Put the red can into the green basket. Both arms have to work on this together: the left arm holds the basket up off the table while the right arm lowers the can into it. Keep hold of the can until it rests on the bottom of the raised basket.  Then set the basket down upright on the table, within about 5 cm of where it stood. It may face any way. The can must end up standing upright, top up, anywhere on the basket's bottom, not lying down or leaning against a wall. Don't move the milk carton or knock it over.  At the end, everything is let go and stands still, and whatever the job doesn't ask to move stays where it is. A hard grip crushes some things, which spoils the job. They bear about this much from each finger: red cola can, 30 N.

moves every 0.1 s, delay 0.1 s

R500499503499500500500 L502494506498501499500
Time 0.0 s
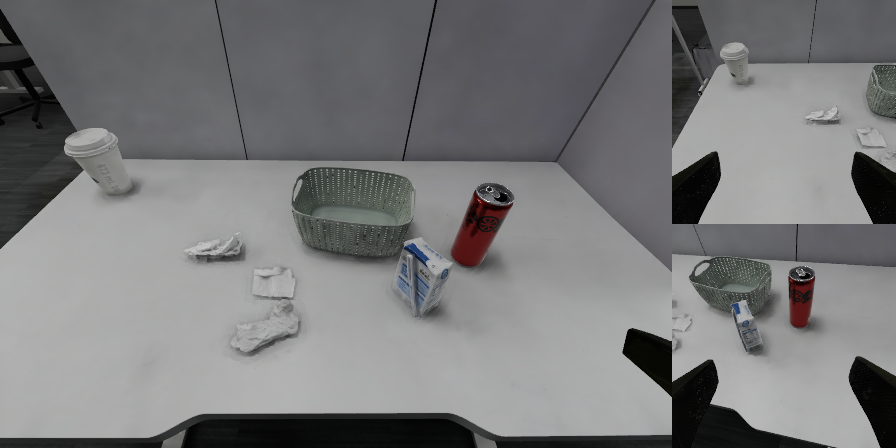C544 R563555280481550584598505520100 L421547278499547588600503500100

R501498506498501500500 L503489511496502498500
R502496511497501500500 L507482523494503497494
R502493516496502500500 L510477533493503497494
R502490521496502500500 L516480547492503496490
R503488524497502499500 L520485556492504496493
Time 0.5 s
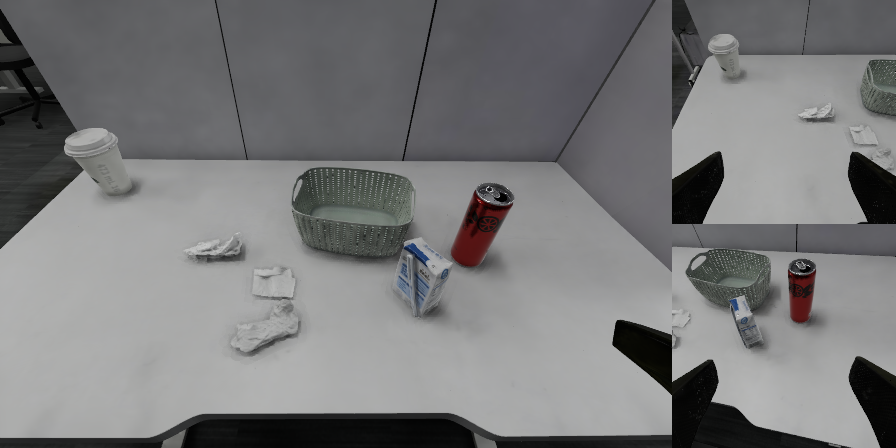C544 R563556282480555581598506519100 L423544283502555583600501497094

R503489529496502499500 L526492560492505496490
R503490533495503498500 L529497561492504496493
R502492536495503498500 L531501561493503497489
R502495538495502498500 L531503560493503498492
R501498540495502498500 L534505559494503498490
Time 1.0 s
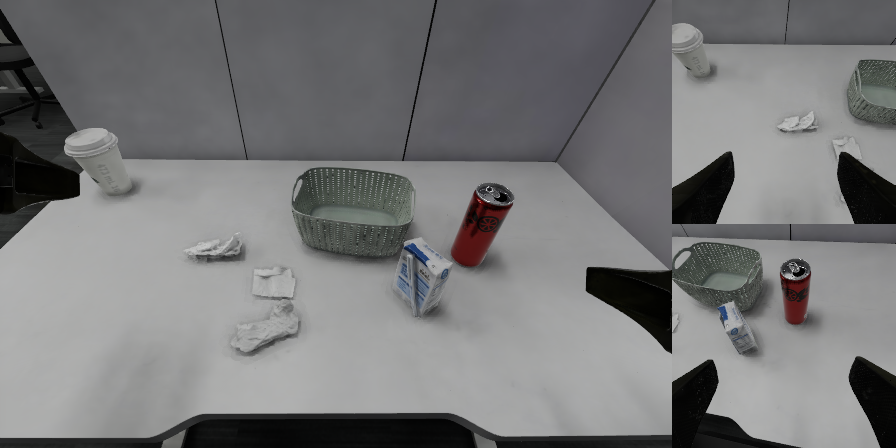C544 R564556293483564575598507516100 L434543308510569572599495491076

R501500541495502498500 L537506557494503498493
R499503541495502498500 L540509555494503498490
R499506540496501498500 L541511554494503499492
R498509539496501497500 L542513550495503500489
R497510538496500497500 L543516548495503500492
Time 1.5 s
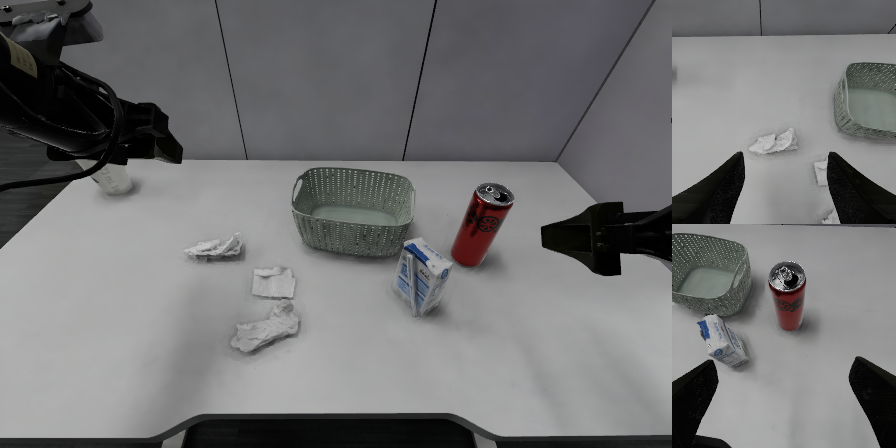C544 R564559306487572568599506513100 L448549328513577562599493488061

R497512537496500497500 L545522544495503500490
R497514535497500498500 L546526542494503500493
R497514532497500498500 L545531537494503500492
R497513529498500498500 L544535533495503500495
R497511526499500498500 L540536525495503500500
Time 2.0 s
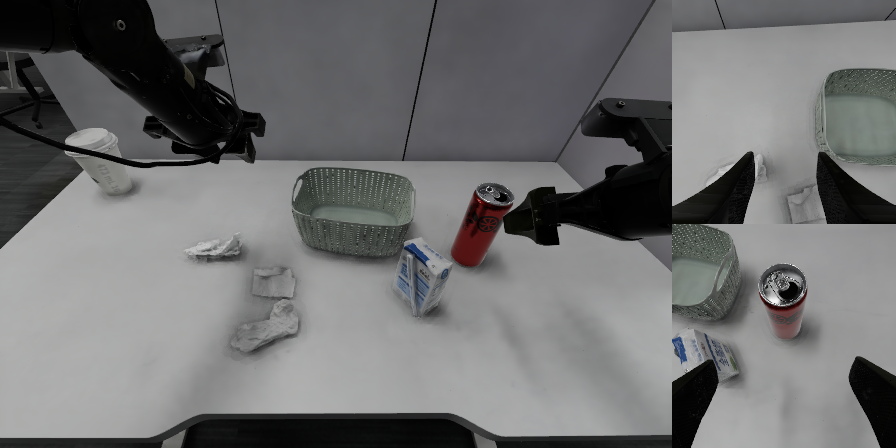C544 R563568319490580560599504512100 L467562347515584552598493484045

R497510523499499499500 L537535521496502500500
R497508520 L529528516498502500500
R497507517500499499500 L524523513499501500500
R498502512 L515511509
R499498509 L509503507
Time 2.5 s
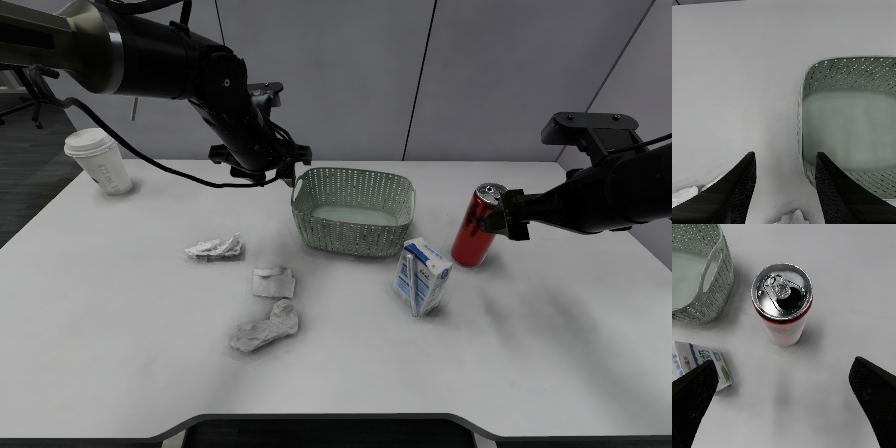C544 R562574325491583556599503513100 L479576352514588545598493482044

R499496507 L505498505
R499496507 L504496505
R499497507 L504497504
R500497507 L504497504
R500497506 L504497504
R500496506 L504497504
R500496506 L504497504
R500496506 L504497503
R500496506 L503499502
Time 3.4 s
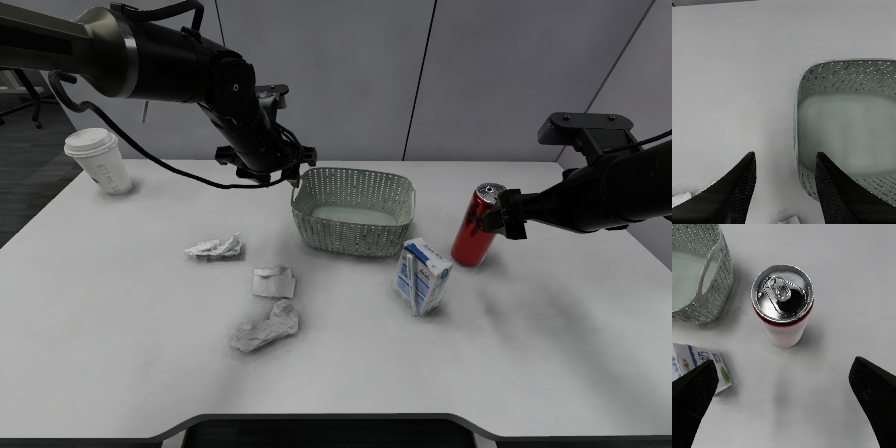C544 R562575326491583555599503513100 L480577353514588546598493482044

R500496506
R500497505
R500499504
R500499503
R500499502
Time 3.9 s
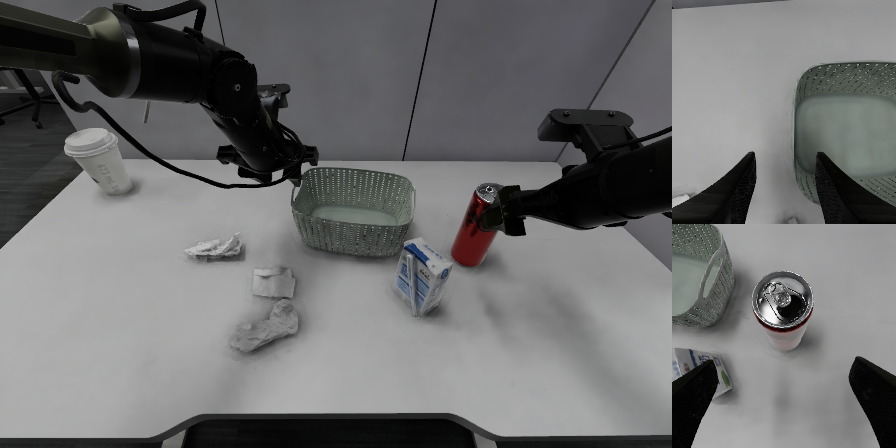C544 R562574327491582556599503513100 L481576354515587546598493482044

R500499502
R500499502
R500499502
R500499502
R500499502
R500499502
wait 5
R499504507500500500495 L504505503500500500495
R497508515500500500495 L508510506500500500495
R496514524500500500491 L509518510500499500491
R495517528500500500491 L509523512500498500491
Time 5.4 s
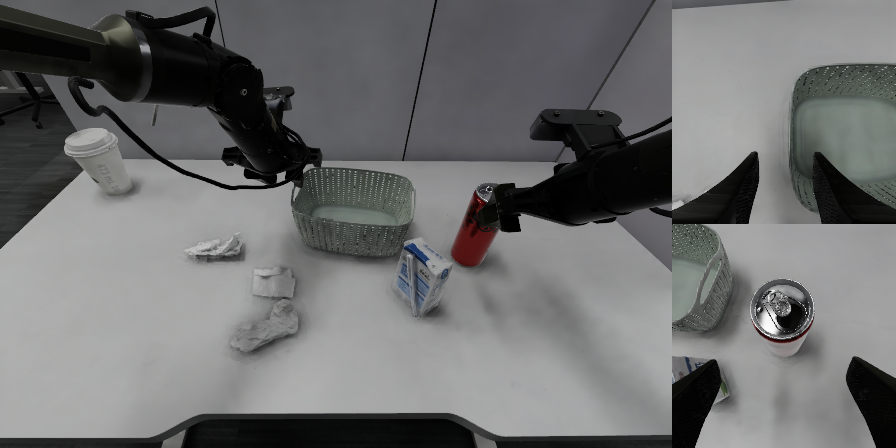C544 R561575330491582556599502513094 L483579355515587546598493482038

R495517528501500500491 L506524513500499500491
R495517526501500500491 L505523513500499500491
R496513521501500500491 L504517511500500499491
R497510517500500501494 L502513509500500499494
R498505509500501501491 L500507506500500500491
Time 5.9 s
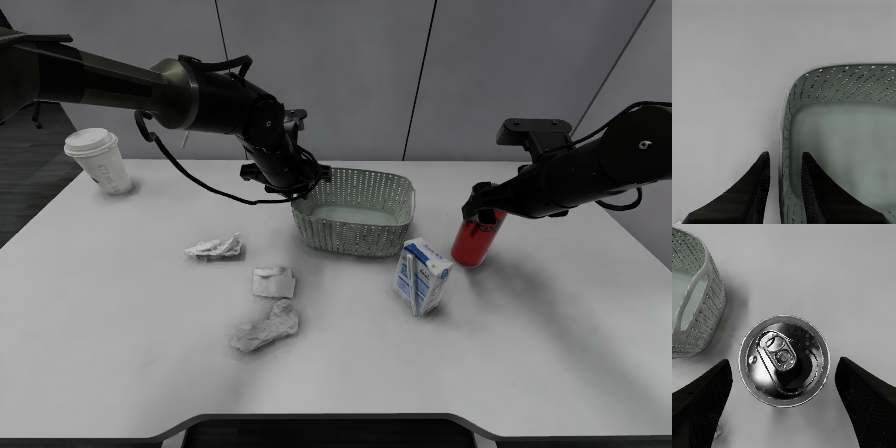C544 R560583341491582556599502513077 L486588360514588546598493482021

R500502504500501500491 L499502503500499500491
R500500501500501501491 L498500502500499500492
R500500500500500501491 L497499501500500500494
R500500500500500500491 L497499501500500500495
R500500500500500500491 L497499501500500500495
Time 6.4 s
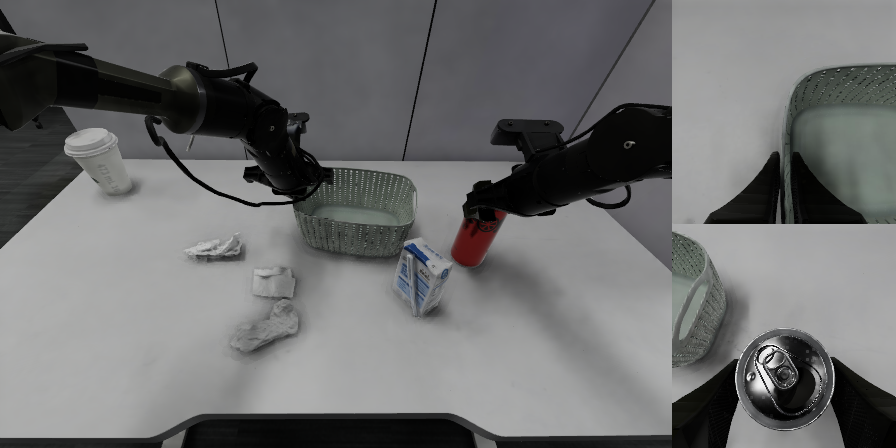C544 R559584342491582557599502513060 L486589360515588546598493482006

R500500500500501501491 L498500501
R500500500500501501491 L498500501
R501500499500501501495 L498499501
R501500499500501500495 L498499501
R500492499500501500495 L498495501500499500506
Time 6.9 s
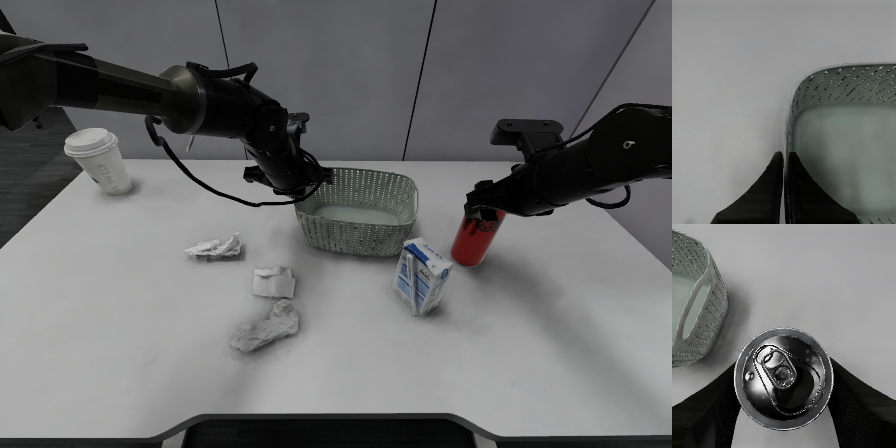C544 R559584343491582557599502513056 L486589360515588546598493482003

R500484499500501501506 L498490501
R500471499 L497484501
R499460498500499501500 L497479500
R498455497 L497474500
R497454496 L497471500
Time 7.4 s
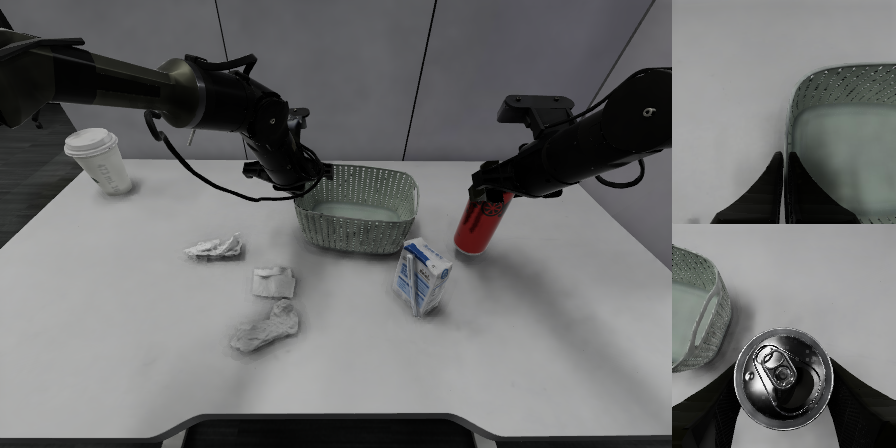C544 R559577344491581557599501513056 L486588361514588546598494483003

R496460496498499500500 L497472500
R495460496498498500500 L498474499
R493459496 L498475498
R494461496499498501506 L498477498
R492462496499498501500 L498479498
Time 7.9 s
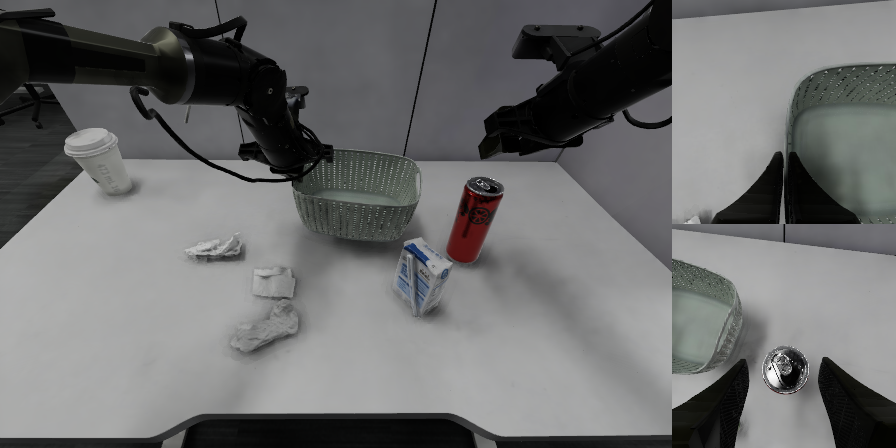C544 R557559345490581557599501515052 L486580361513588546598495483003

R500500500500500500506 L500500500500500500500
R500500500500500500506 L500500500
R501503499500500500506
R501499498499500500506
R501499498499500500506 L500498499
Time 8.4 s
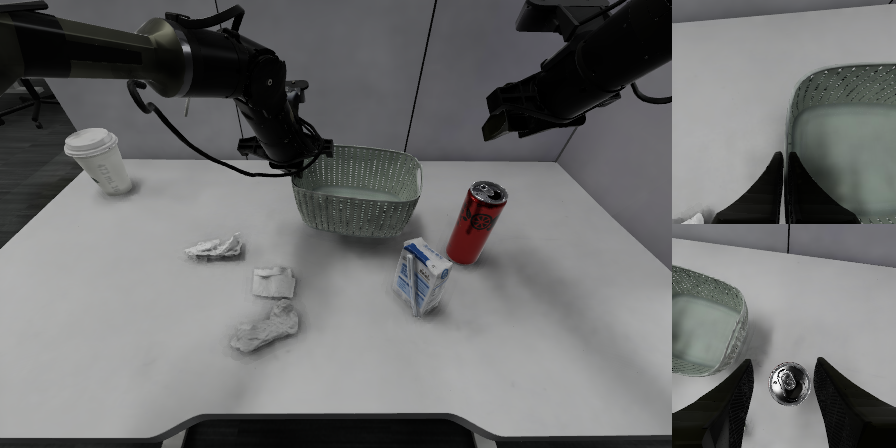C544 R556553346489581558599501517044 L486578362513588546598495483003

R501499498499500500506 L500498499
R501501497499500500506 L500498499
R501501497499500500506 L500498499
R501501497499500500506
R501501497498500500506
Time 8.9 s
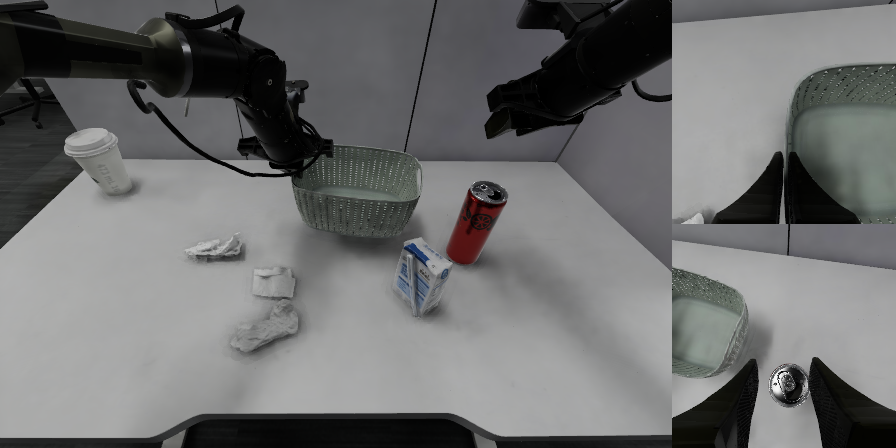C544 R555552347489580558599501517037 L486578362513588546598495483003

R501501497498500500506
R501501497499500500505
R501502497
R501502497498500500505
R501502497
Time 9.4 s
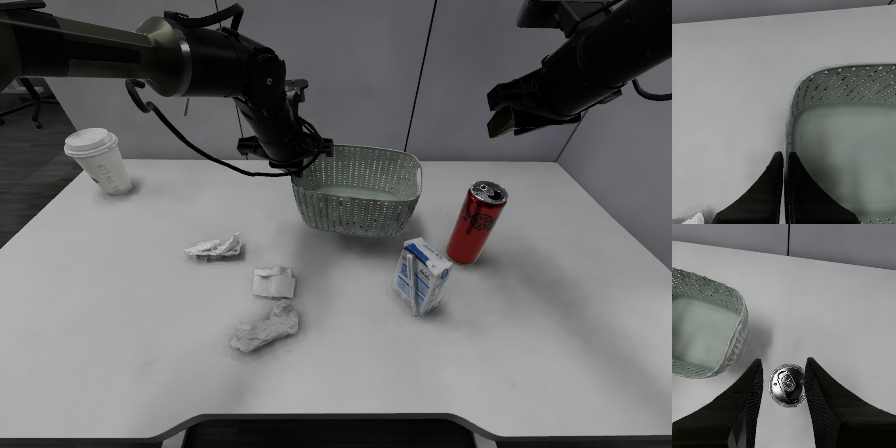C544 R555552347489580558599501517030 L486578362513588546598495483003

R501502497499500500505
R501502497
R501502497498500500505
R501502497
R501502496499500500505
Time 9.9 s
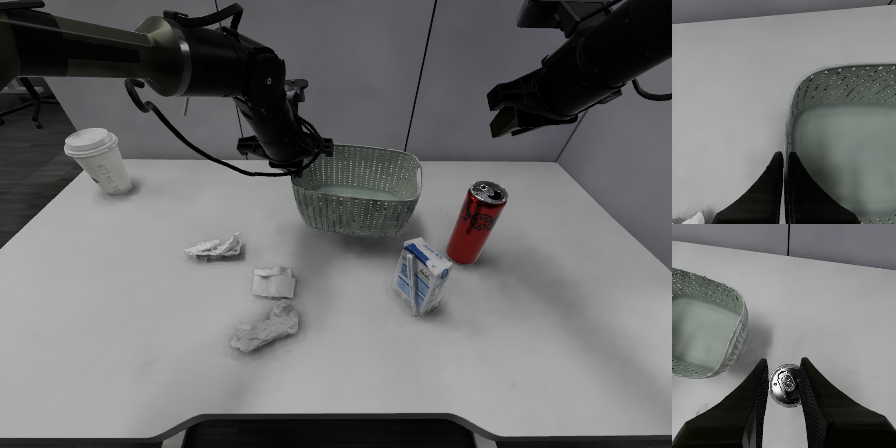C544 R555552347489580558599501517022 L486577362513588546598495483003

R500502496
R501502497498500500505
R501502497
R501502497499500500505
R501502496
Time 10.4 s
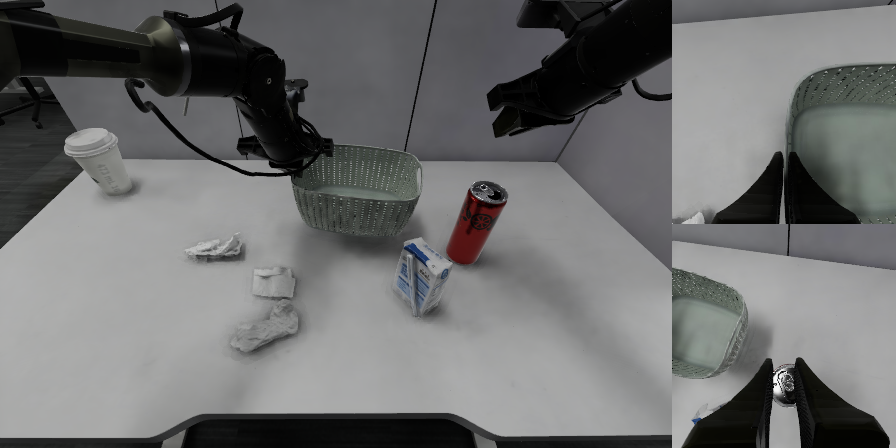C544 R555552347489580558599501517014 L486577362513588546598495483003

R501502497499500500505
R501502497
R501502497498500500506
R501502497498500500506
R501502496499500500506
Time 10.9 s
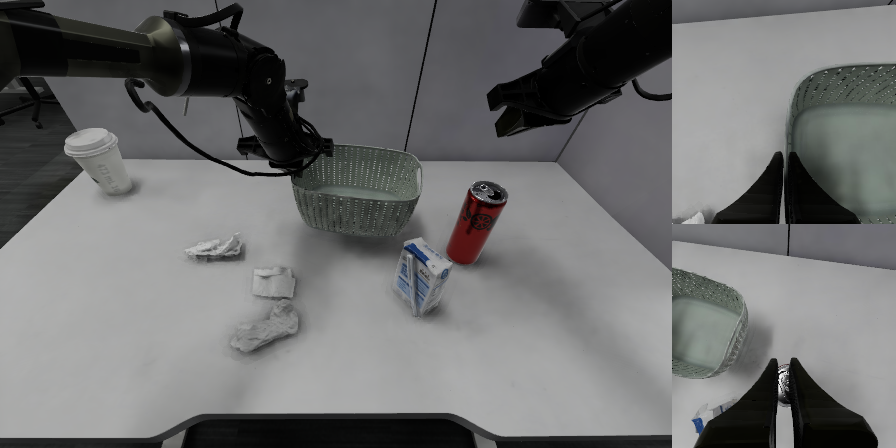C544 R555552347489580558599501517006 L486577362513588546598495483003

R501502496499500500506
R501502497499500500506
R501502497499500500506
R501502496498500500506
R501502496498500500506
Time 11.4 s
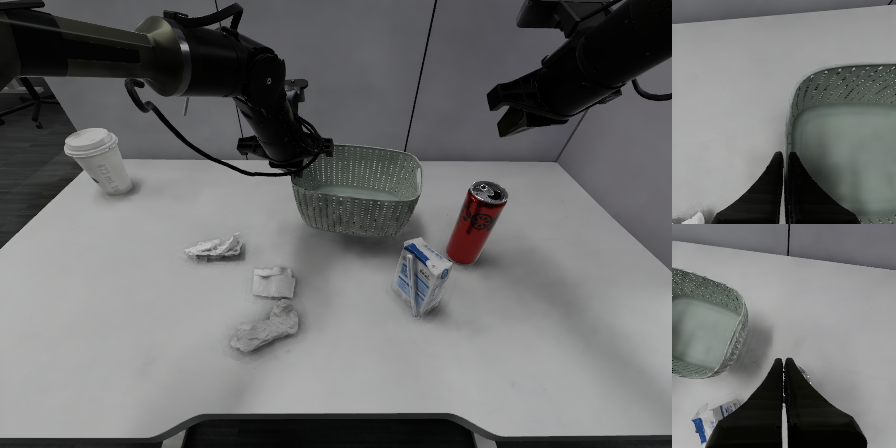C544 R555552347489580558599501517000 L486577362513588546598495483003

R501502497
R501502497499500500540
R501502496499500500540
R501502497499500500540
R501502497499500500540
R501502496498500500540
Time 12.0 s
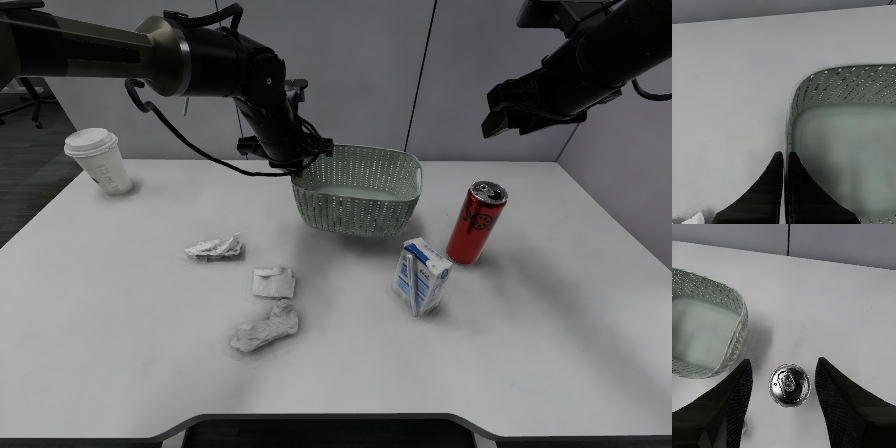C544 R555552347489580558599501517055 L486577362513588546598495483003

R501502497498500500535
R501502497499500500519
R501502496499500500506
R501502496
R501502497
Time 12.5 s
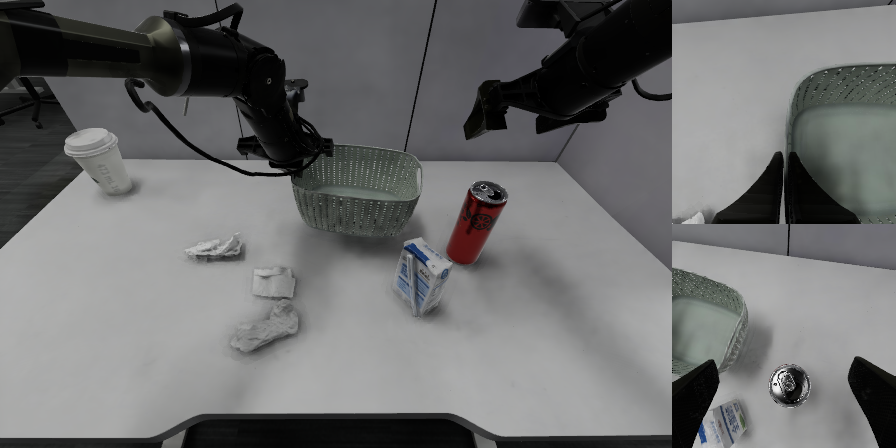C544 R555552347489580558599501517098 L486577362513588546598495483003

R501502497
R502512496
R503522495498501500500
R503535494498501500495
R503542494498501500495
R503533496498501500495
R504534496499501501491
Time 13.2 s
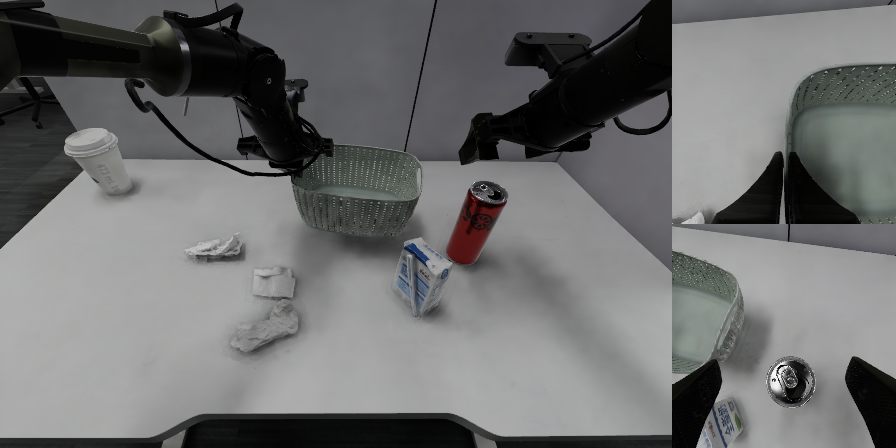C544 R556562345489581557599501517094 L486577362513588546598495483003

R505538496499502501491
R505537496
R504537496498502501492
R505536496498502501495
R504532496498502501495
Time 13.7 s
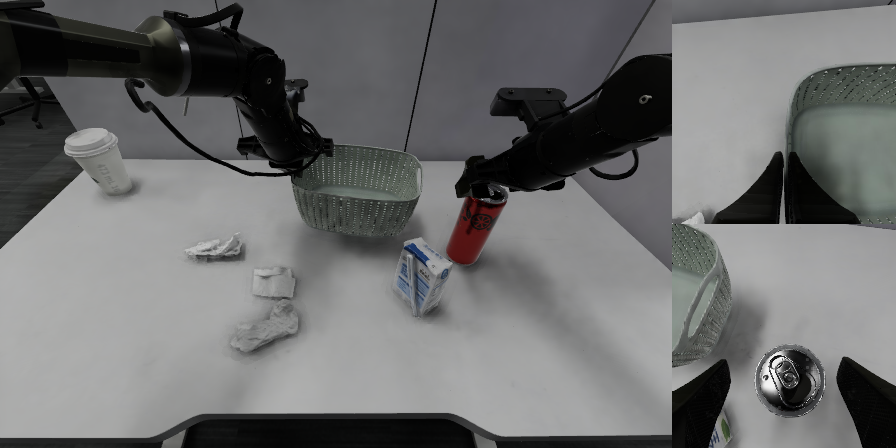C544 R556575344490582557599501516081 L486577362513588546598495483003

R504527496
R503517497499502501491
R503509497499502501491
R503505497499502501491
R503504496499501500491
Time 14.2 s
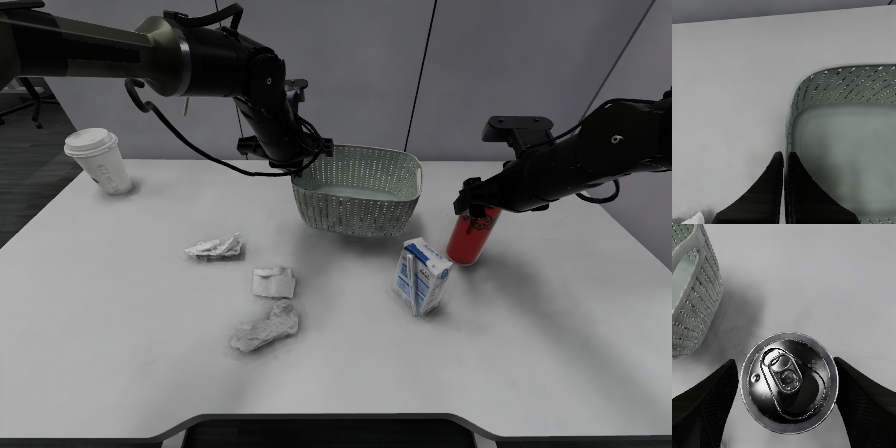C544 R557583344490582556599502516067 L486577362513588546598495483003

R503504496499501500491
R503505496498501501491
R503504496498501501491
R503504496498501500491
R503504495498501500495
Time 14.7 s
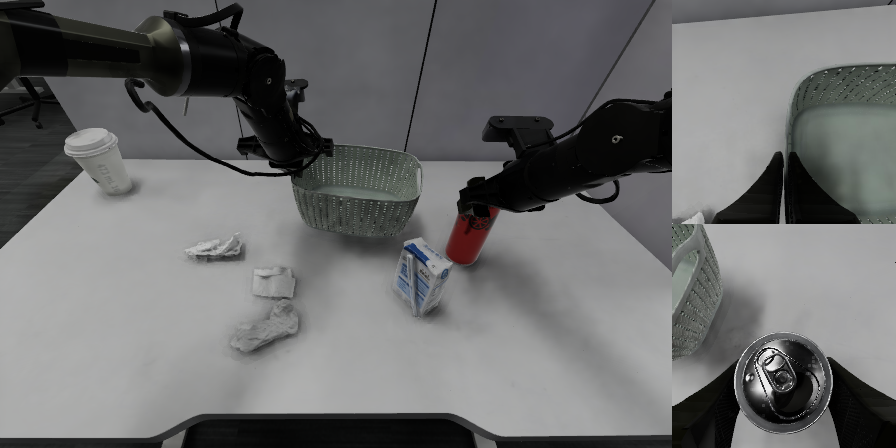C544 R557583344489582557599502516056 L486577362513588546598495483003

R503504496499502500495
R503494496498501500495 L500498500
R503483496498501500506 L500496500500500498500
R501470496 L500494500
R501458497 L499494500
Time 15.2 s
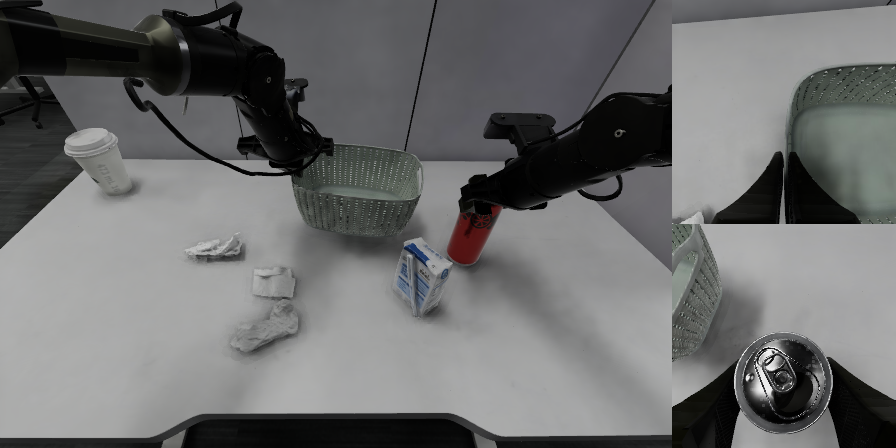C544 R557581344490583555599502515056 L486577361514588546598494482003

R501460496 L498495501
R500460496500499500500 L498495501
R498459496 L498494501
R496455496 L498493502
R497466495499499501500 L498492503
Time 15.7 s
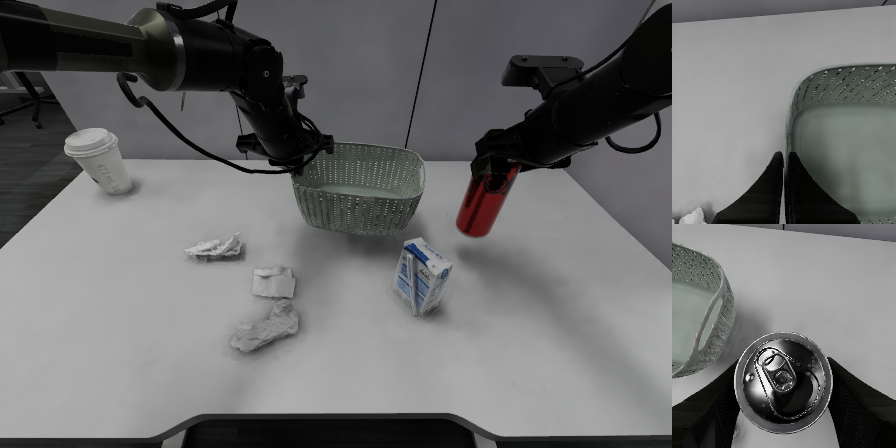C544 R557565345490582556599502515056 L486576360514588546598493482003

R496466495499498500500 L498492503
R494466496 L498492503
R493463496498498500500 L498493503
R493468496498498501500 L498493503
R494476496498498500500 L499494503
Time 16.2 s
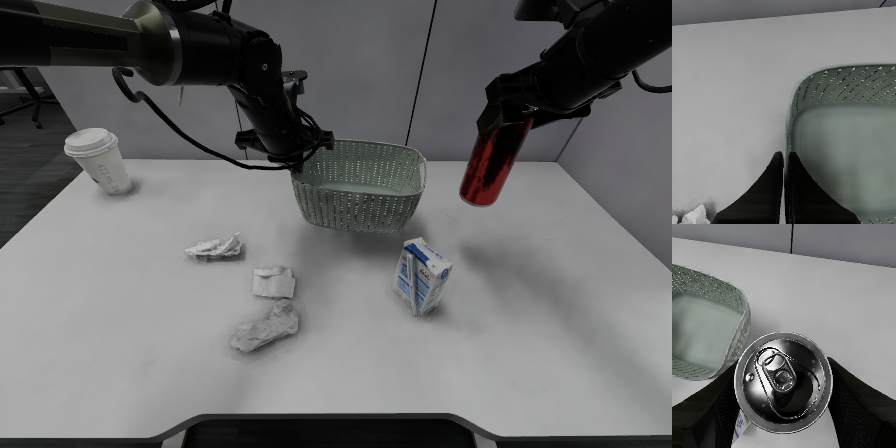C544 R554549346488581557598502518056 L486574360515588546598493482003

R494484497498498500500 L499495503
R494488497497498500500 L499495503
R495491497497498500500 L499496503
R496493497 L499496503
R496494497 L499496503
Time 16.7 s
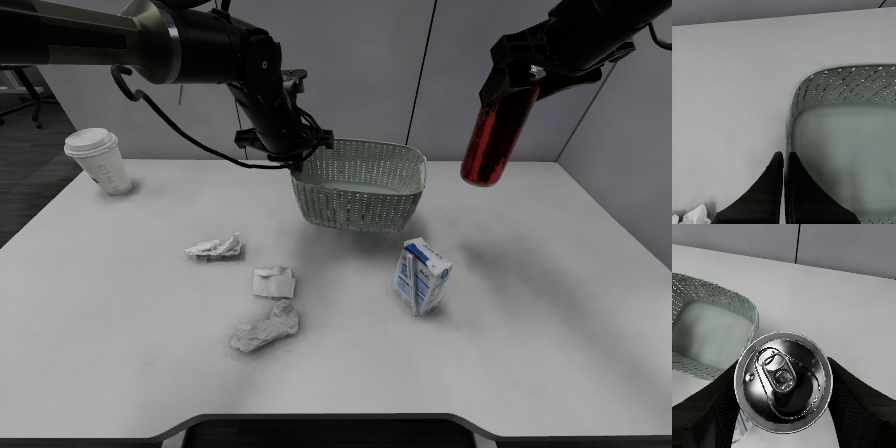C544 R552541347487582556598502520056 L486574360515588546598493482003

R496494497 L499496503
R496493497 L499497502
R496494497498499501500 L498498502
R498497496 L498499501
R499500496
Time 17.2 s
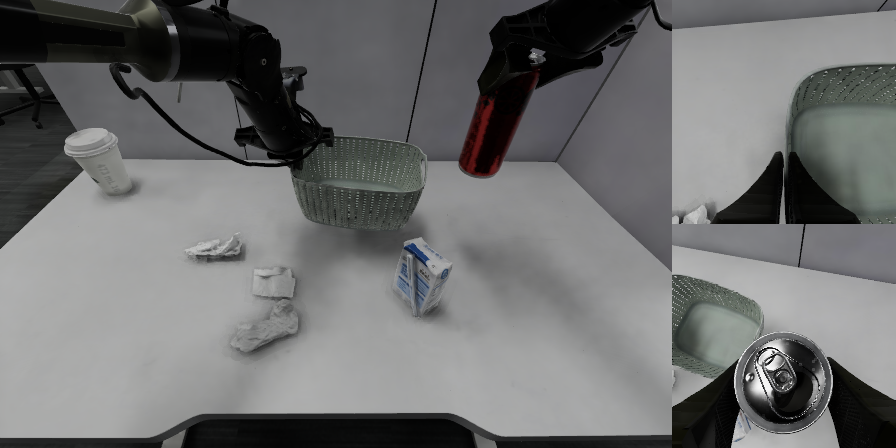C544 R551538347486582556598502521056 L486573361515588546598493482003

R499502496
R499501496
R499501496
R499501496
R499501496
R499501497
R499501497
R499500498
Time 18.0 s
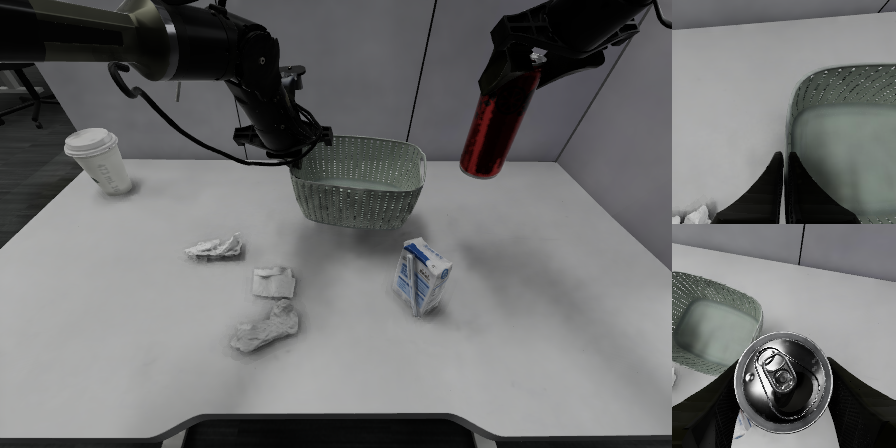C544 R551538347487582555598502521056 L486573361515587546598493482003

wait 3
R489499503500496500500
R479497507500493500500
R468496511500489500500
R462496513500486500500
R467497511500488500500
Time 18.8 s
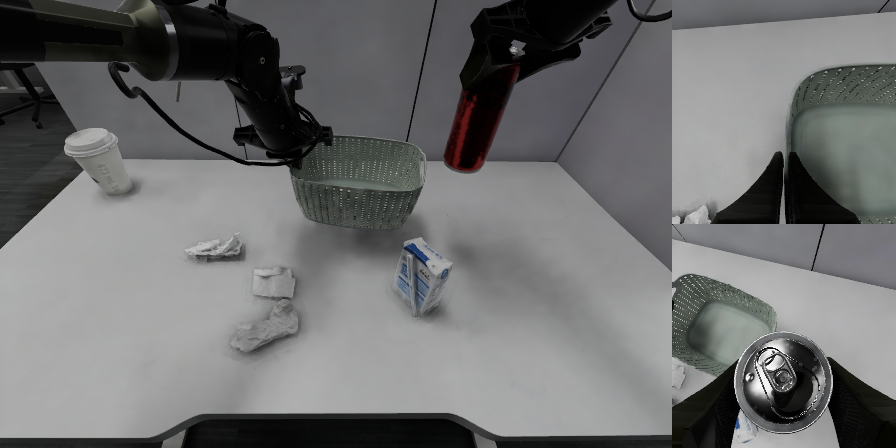C544 R545537349483582554596502527056 L486573361515587546598493482003

R466499511500488500500
R463500512499487499500
R461500513499486499500
R462508513500486499500
R463515512500485500500
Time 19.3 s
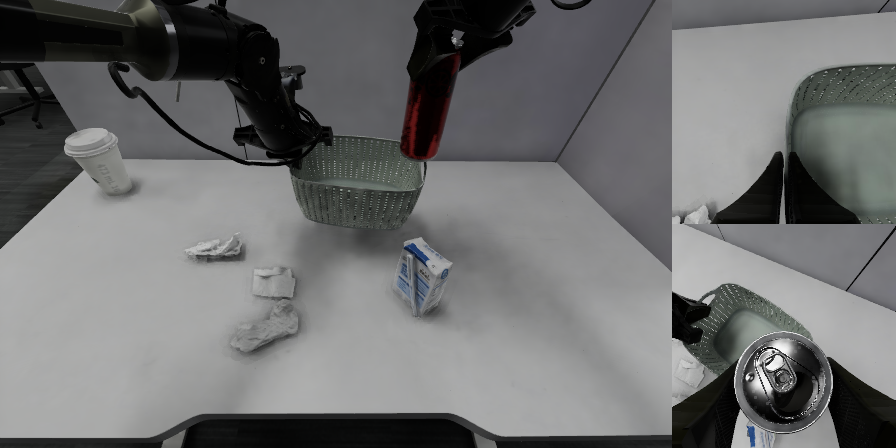C544 R529537355474583550590503543056 L486573361515587546598493482003

R466517511500486500500
R474525509501490500500
R483531507502494501500
R489535506502496501500
R493540504
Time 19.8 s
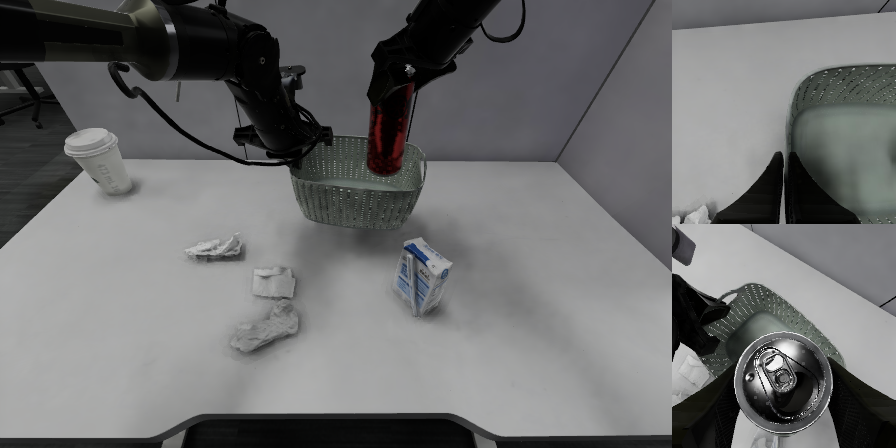C544 R517546358466583544582503557056 L486573361515587546598493482003

R496542502
R498532501
R498526501
R499523502
R499520502
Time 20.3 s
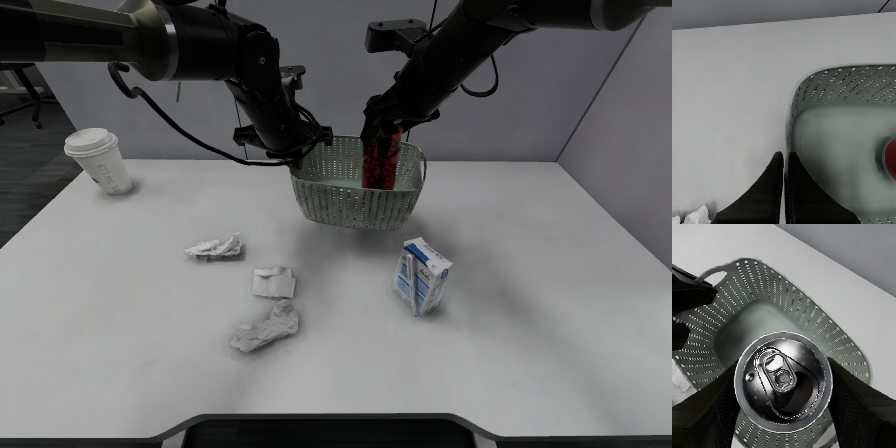C544 R515562358465583543581503559056 L486573361515587546598493482003

R500516501
R500512501
R500511501
R501509500
R501508500
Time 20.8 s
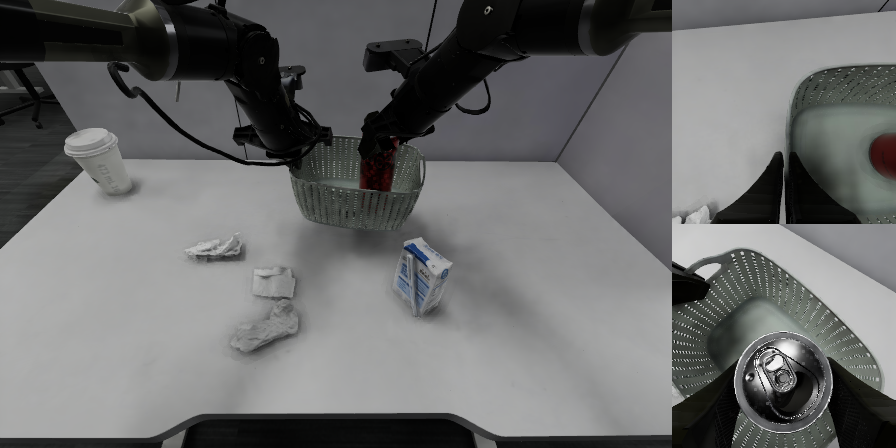C544 R515566359464582544581503559056 L486573361515587546598493482003

R501507499499500499530
R502506499499500499530
R502506499499500499517
R502505499
R502504499
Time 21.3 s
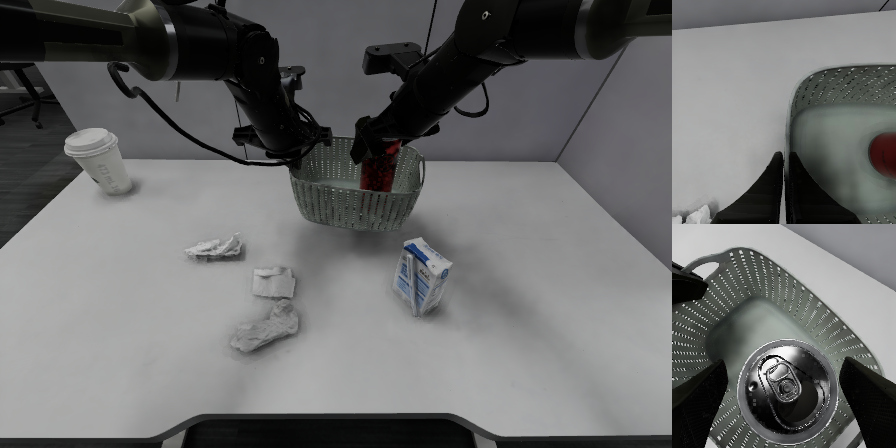C544 R514567359464582544581503559085 L486573361514588546598493482003

R502504499
R502504499
R507499492 L501503501
R513495485 L501507501
R520488476 L501512501
R525482471 L500516500
R523483475 L499516500
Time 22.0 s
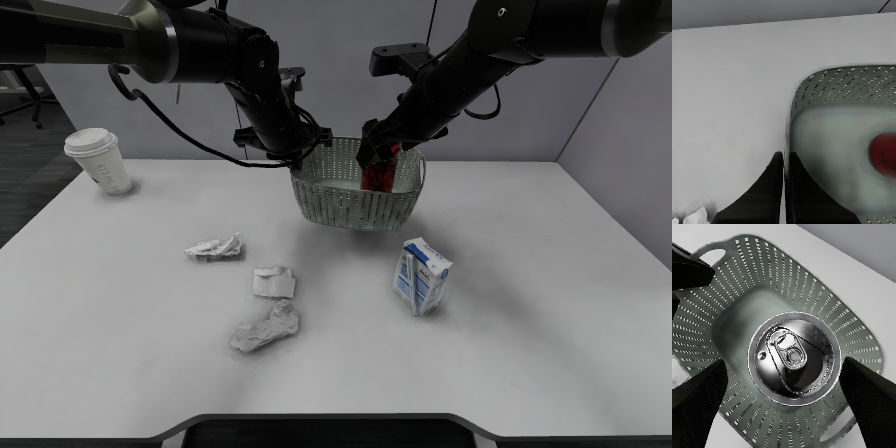C544 R517566354465583543580503560085 L486574361515587547598492482003

R524485473 L499519500
R526486470 L500523500
R524488472 L500523501
R522489475 L499525501
R521490475 L498527501
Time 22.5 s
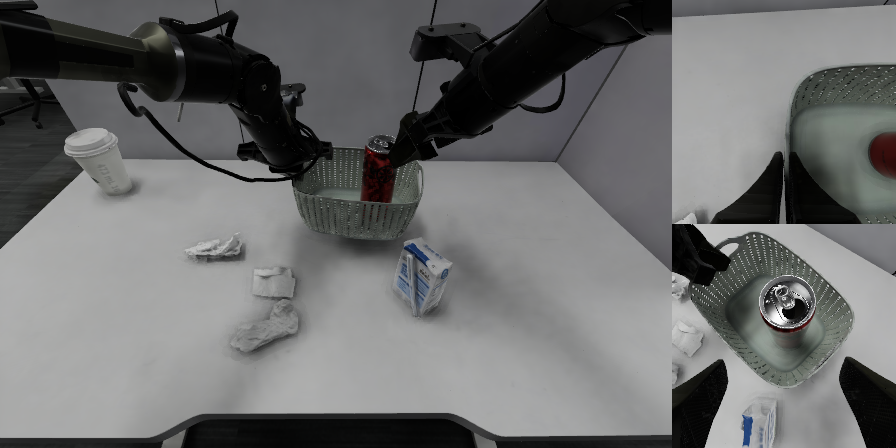C544 R526559344464583544580503560085 L486579361516587546598491483003

R516494482 L498527501
R509497490 L498526501
R505500495 L499522501
R503501496 L499518501
R504501497 L499513500
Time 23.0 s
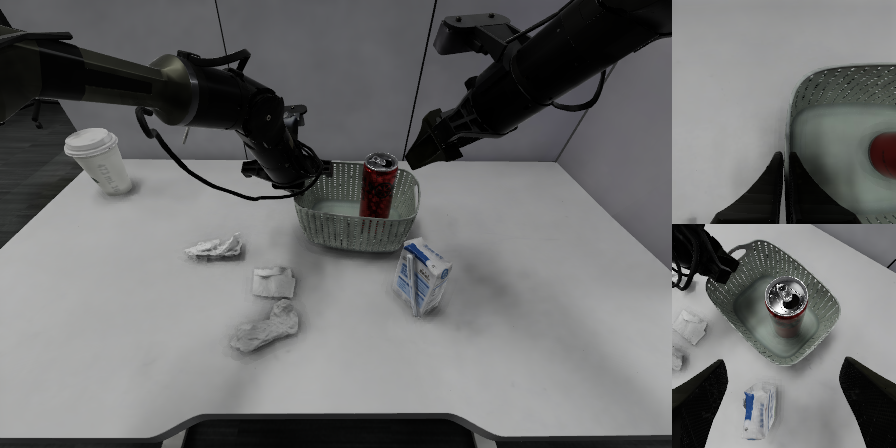C544 R530556339464583544580503560085 L486587361516587546598491483003

R504501497 L498510500
R503501497 L498508500499500502533
R503501497 L498508500499500502533
R503501497 L498507500499501502520
R503501497 L498507500
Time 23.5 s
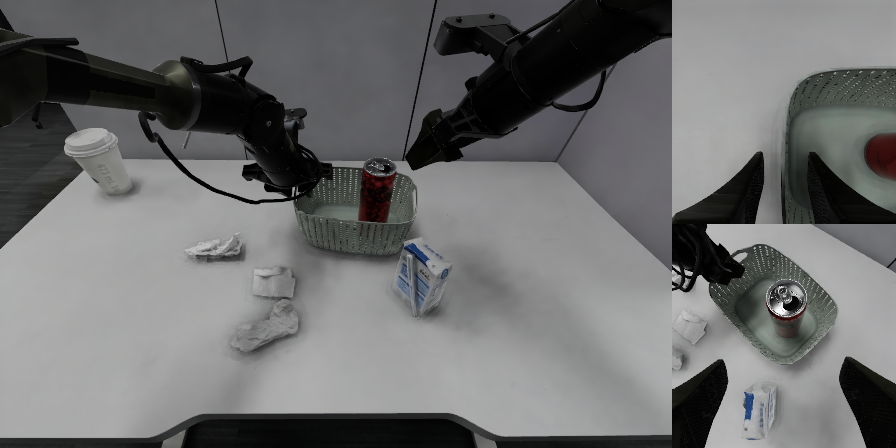C544 R530556339464583544580503560085 L486588361516587547598491484032

R503501497 L498508500500501503500
R503501497 L498508500
R503500497 L498508500
R502500498 L496502496499502503500
L495496492499502502500
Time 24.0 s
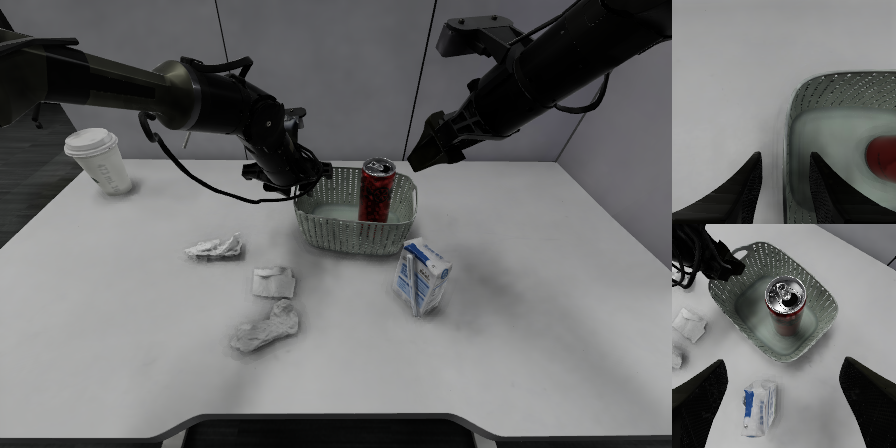C544 R531557338464583544580503560085 L486588361516587547598491484034

L493486487499502503500
L491479482498501503500
L490479479497501503500
L492483479497502503500
L494489481497502504500
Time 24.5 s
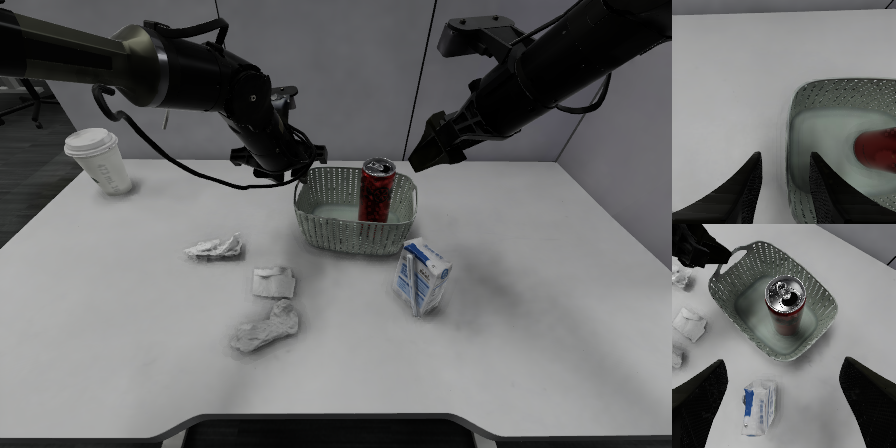C544 R531557338464583544580503560085 L484577358516586549598490484034

L495494483497502504500
L495500487497502504500
L495502488497501503500
L496502489497501503500
L496501489497501504500
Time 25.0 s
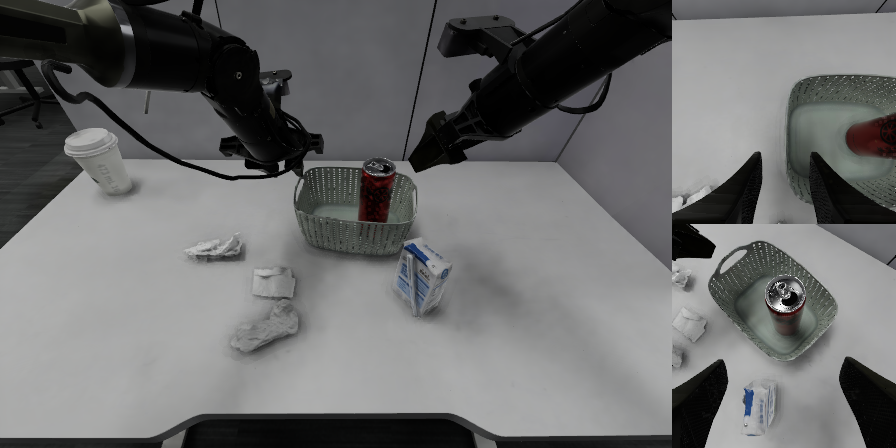C544 R531557338464583543580503560085 L483572354516585549598490484034

L496501489497502504500
L496501490497502504500
L496501490497501503500
L496502491497501503500
L497505492497501503500
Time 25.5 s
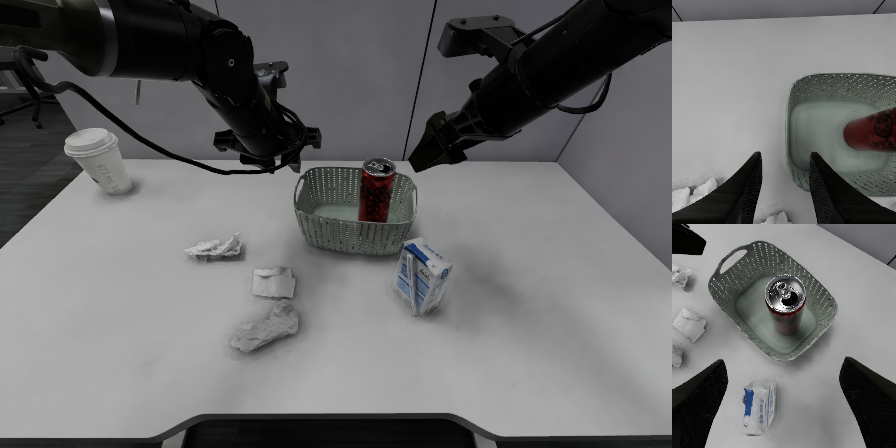C544 R531557338464583543580503560085 L482569353516586549598491484034

L498507493497502503500
L498508493497502503500
L498509494497502503500
L498509494497501504500
L497509494497501504500
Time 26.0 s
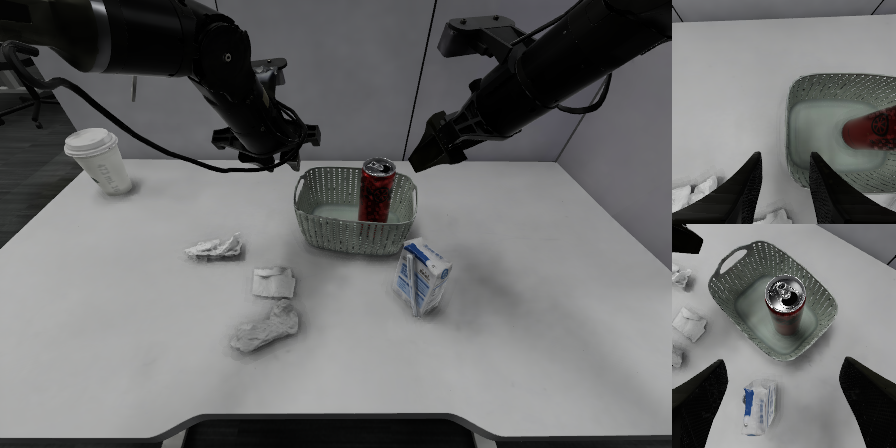C544 R531557338464583543580503560085 L482568352516586549598490484034

L497509494497501503500
L497509495497501503500
L498508495497502503500
L497508495497502503500
L497508495497501503500
L497508496497501504500
